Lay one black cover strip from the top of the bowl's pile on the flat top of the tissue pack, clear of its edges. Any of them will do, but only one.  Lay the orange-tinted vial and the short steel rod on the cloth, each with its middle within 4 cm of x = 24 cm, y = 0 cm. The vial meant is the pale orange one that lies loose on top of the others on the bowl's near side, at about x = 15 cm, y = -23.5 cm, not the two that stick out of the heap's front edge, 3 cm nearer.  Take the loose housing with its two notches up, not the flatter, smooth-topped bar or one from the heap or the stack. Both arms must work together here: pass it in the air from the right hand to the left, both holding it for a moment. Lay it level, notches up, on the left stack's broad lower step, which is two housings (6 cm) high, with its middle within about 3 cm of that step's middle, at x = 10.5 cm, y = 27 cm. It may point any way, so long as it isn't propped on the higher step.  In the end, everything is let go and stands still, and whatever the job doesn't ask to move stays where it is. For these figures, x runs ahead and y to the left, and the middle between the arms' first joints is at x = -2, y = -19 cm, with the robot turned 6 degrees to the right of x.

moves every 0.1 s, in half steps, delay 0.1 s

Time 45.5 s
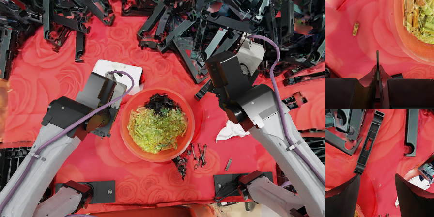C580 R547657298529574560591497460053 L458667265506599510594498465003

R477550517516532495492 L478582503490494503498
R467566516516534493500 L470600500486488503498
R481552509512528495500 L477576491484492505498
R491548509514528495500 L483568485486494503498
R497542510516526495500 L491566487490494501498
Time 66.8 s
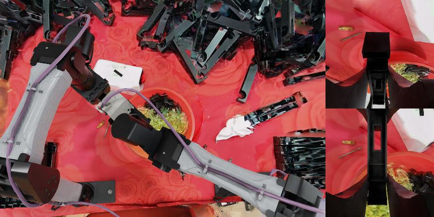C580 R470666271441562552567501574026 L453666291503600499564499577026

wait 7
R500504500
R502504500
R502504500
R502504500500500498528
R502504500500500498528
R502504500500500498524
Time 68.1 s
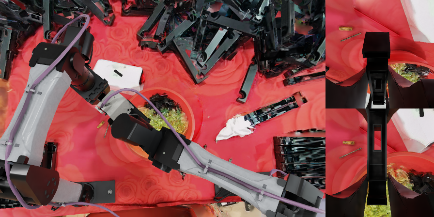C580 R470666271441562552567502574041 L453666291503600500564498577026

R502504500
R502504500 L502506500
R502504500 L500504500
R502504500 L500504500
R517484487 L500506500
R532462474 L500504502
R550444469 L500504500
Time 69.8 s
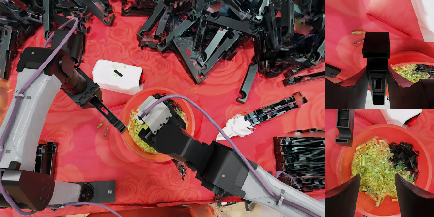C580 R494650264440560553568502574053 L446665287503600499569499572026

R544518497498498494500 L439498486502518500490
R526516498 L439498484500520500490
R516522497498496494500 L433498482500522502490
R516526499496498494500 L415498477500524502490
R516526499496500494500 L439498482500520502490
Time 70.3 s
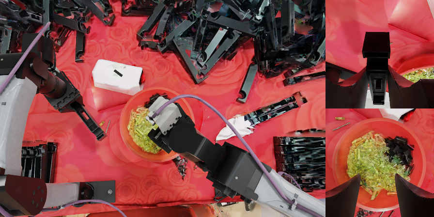C580 R499650264440560553567502574053 L432664283503600499576498565026

R516526499496500494500 L439498480500522502490
R516524499496500494500 L431500476500522500490
R516524499496500494500 L414498471498522500490
R516524499498500494500 L437498478498518502490
R514524499498500494500 L441498476500522502490
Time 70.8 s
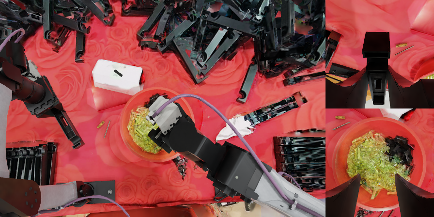C580 R499650264440561552567502574053 L418664279504600499582497556026

R514524499498500494500 L434498470500524502490
R514522499498500494500 L418496461500524502490
R514524499498500494500 L440498470498520502490
R514524499498500494500 L444500466498522502490
R514524499498500494500 L440500458498522500490
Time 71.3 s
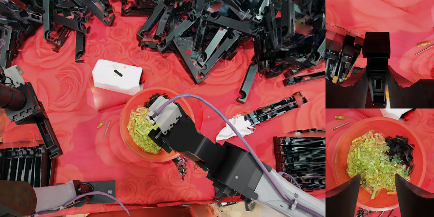C580 R499650264440561552567502574053 L407663273503600500589497546026

R514524499498500494500 L427500447498524502490
R514524499498500494500 L446500461498520502490
R510516501 L455500453498522502490
R506506500 L454502441498522500490
R504502500 L444502428498524502490
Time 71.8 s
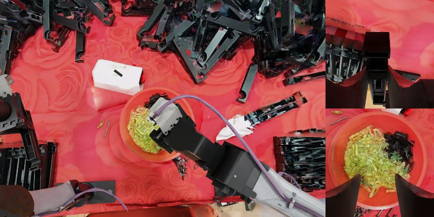C580 R500653263442563551567501574053 L396663264503600499593497536026

L459500449498520502490
L469502446498522500490
L470504434498522500490
L465506418498524500490
L476502442498520500490
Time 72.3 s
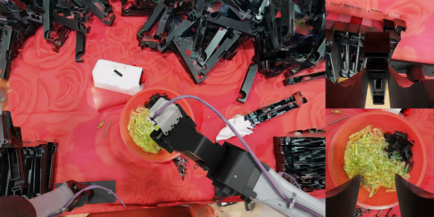C580 R501653263442563551567501575053 L390663251504600498597497526026

L477518448498520500490
L477532446498520500490
L477530452498514500490
L484532471498512500490
L487538487500508502490
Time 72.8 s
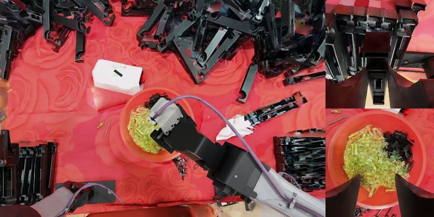C580 R501653263442563552567501574053 L387667240504600497599496515026

L491540489
L493530490
L493524492
L492522496
L492522496
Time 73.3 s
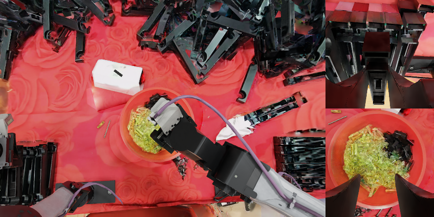C580 R501653263442563552567501574053 L386673238504600498599496512026

L492520496
L494522496
L494522496
L494518496
L494512496
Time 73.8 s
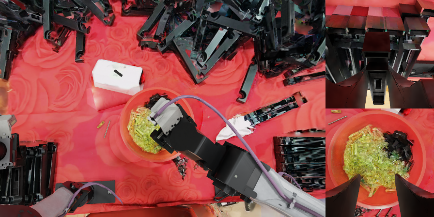C580 R501653263442563552567501574053 L386676238503600498599497511026

L492510496
L492510496
L492508496
L494508496
L494508496
L492508496
L494508496
L494508496
L494508496
L492508498
L492508498
L494508498
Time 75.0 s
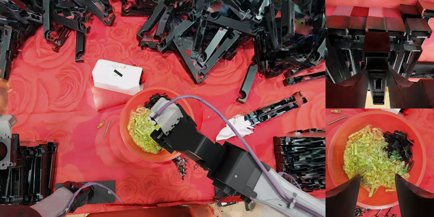C580 R501653263442563552567501574053 L386677238503600498599497512026

L496508496
L494506498
L496508496
L494506498
L494506498
L494506498
L494506498498496498532
L494506498498496498532
L496506498498498498526
L496506500
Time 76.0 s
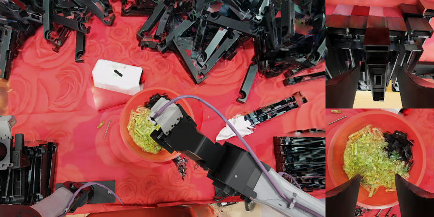C580 R501653263442563552567501574053 L386677238503600498599497512056

L496506500
L496506500
L496506500
L494482502498498500500
L492456502500498502500
L489414509502498506500
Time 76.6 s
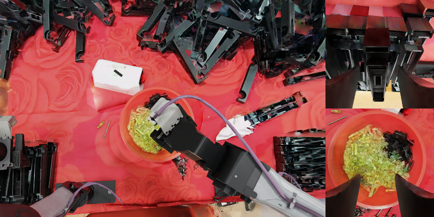C580 R501653263442563552567501574053 L386677237505600497599496513057

L485386517505498510500
L485394521505498510500
L489412521505498510500
L495448516504498506500
L497472512
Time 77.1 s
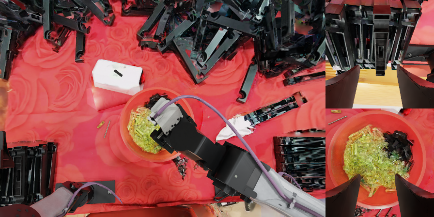C580 R501653263442563552567501574053 L384659239503600498599497513057

L499488510
L500490508
L499490510
L499490510
L499490510
L499490510
L499490510
L500492506
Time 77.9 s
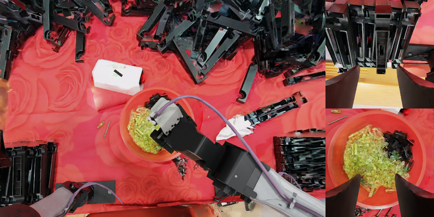C580 R501653263442563552567501574053 L384658239502600498599498514057

L500494504
L500498502
hold
hold
hold
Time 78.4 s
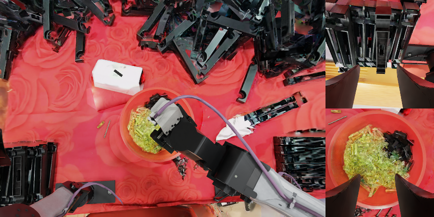C580 R501653263442563552567501574053 L384657240502600498599499514057

hold
hold
hold
hold
hold
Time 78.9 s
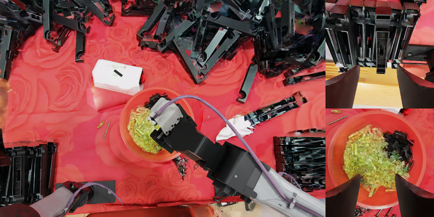C580 R501653263442563552567501574053 L384657240502600498599499514057

hold
hold
hold
hold
hold
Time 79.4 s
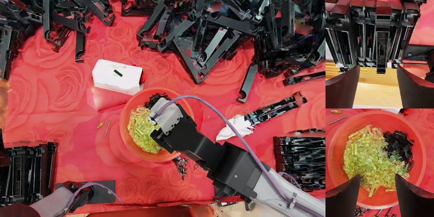C580 R501653263442563552567501574053 L384657240501600498599499514057

done
